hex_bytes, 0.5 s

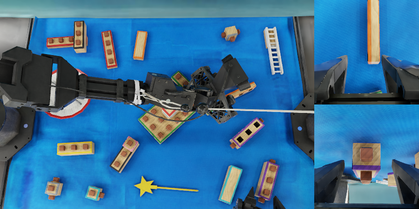R 258 759 -15, 26 71 65, -93 0 36, 55. L 179 739 268, 62 71 32, 45 2 -89, 39. Camera 791, -2 95 30, 100 2 0

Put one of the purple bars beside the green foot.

7FA7FA8258037F880044D800800800800800800702
